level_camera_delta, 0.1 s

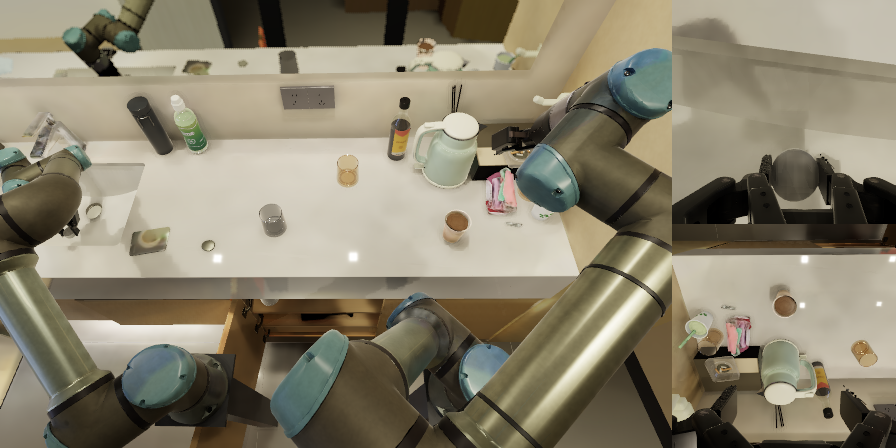R 339 568 486, 0 89 46, -100 -1 3, 87. L -937 1130 636, 4 97 -25, -99 1 -13, 41. Camera 1078, -2 87 50, 100 2 0

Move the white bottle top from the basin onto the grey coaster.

R500500500 L557448502500500500460
